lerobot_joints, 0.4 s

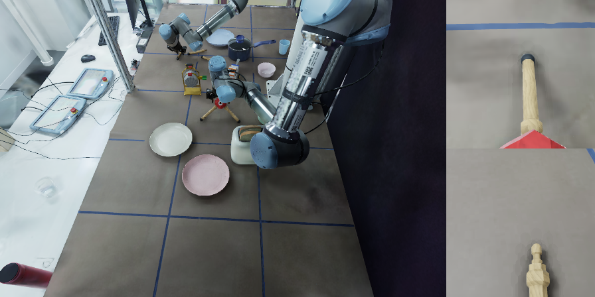R joints 51 -29 30 -90 101 136, 727 -406 17, -10 -56 -82, -98 18 0, 40. L joints -36 -114 -101 -111 -122 21, 409 171 96, -4 -26 -97, -100 5 3, 86. Camera 371 1121 1008, 1 -57 -82, -100 -4 1
{"right_j1.pos": 51.3, "right_j2.pos": -28.5, "right_j3.pos": 30.1, "right_j4.pos": -90.2, "right_j5.pos": 101.1, "right_j6.pos": 136.3, "right_grip.pos": 44, "left_j1.pos": -35.6, "left_j2.pos": -113.8, "left_j3.pos": -100.7, "left_j4.pos": -111.0, "left_j5.pos": -121.8, "left_j6.pos": 20.9, "left_grip.pos": 96}

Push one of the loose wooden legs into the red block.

{"right_j1.pos": 51.2, "right_j2.pos": -28.6, "right_j3.pos": 30.4, "right_j4.pos": -90.4, "right_j5.pos": 101.1, "right_j6.pos": 136.3, "right_grip.pos": 0, "left_j1.pos": -35.6, "left_j2.pos": -113.7, "left_j3.pos": -100.7, "left_j4.pos": -111.0, "left_j5.pos": -121.8, "left_j6.pos": 20.8, "left_grip.pos": 51}
